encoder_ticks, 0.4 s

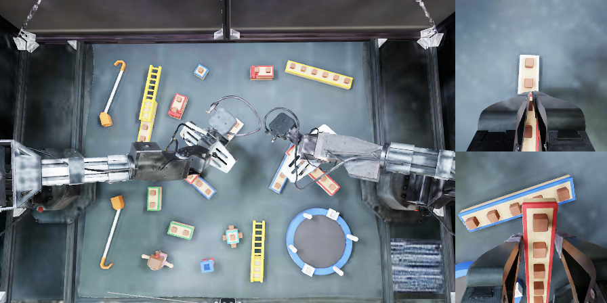R joints -15 -6 36 0 60 30, 69 -191 76, 1 -2 -100, 72 -70 2, 31. L joints 7 14 21 39 35 -75, 127 11 71, 41 -38 -83, -63 -78 4, 0. Camera 0 -7 853, 11 1 -99, 0 -100 -1
1878,1975,2456,2044,2729,2391,31,2126,2206,2281,2497,2446,1199,0

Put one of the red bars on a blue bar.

1918,1976,2467,2044,2710,2300,0,2126,2206,2281,2497,2446,1199,0
